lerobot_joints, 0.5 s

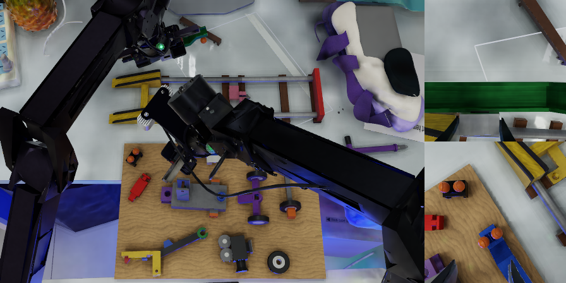R joints 47 103 77 -31 -5 -8, 301 42 92, 27 43 -86, 83 -55 -1, 35. L joints -26 140 133 -61 0 -37, 509 66 64, 31 -17 -93, 18 -96 23, 28. Camera -5 -2 855, 37 -2 -93, -4 -100 1
{"right_j1.pos": 47.3, "right_j2.pos": 103.5, "right_j3.pos": 76.8, "right_j4.pos": -30.6, "right_j5.pos": -5.2, "right_j6.pos": -8.1, "right_grip.pos": 39, "left_j1.pos": -26.2, "left_j2.pos": 139.8, "left_j3.pos": 132.8, "left_j4.pos": -61.1, "left_j5.pos": -0.3, "left_j6.pos": -37.4, "left_grip.pos": 32}

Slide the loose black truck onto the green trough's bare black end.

{"right_j1.pos": 54.0, "right_j2.pos": 115.3, "right_j3.pos": 84.4, "right_j4.pos": -27.1, "right_j5.pos": -1.8, "right_j6.pos": -4.2, "right_grip.pos": 47, "left_j1.pos": -24.1, "left_j2.pos": 134.5, "left_j3.pos": 128.3, "left_j4.pos": -57.6, "left_j5.pos": 7.1, "left_j6.pos": -49.9, "left_grip.pos": 0}
